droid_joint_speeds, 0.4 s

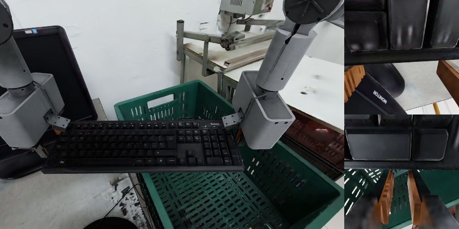R joints -122 -88 45 -79 103 -46, 559 -166 167, 10 -1 -99, 99 1 10, 12. L joints -58 72 -66 -103 111 40, 553 300 164, 0 13 -99, -100 -3 0, 64. Base. Camera 296 0 481, 75 1 -66, 1 -100 -1

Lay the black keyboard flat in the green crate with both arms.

[0.00, 0.00, 0.00, 0.00, 0.00, 0.00, 0.83, 0.00, 0.00, 0.00, 0.00, 0.00, 0.00, 0.08, 0.003, -0.007, -0.102]
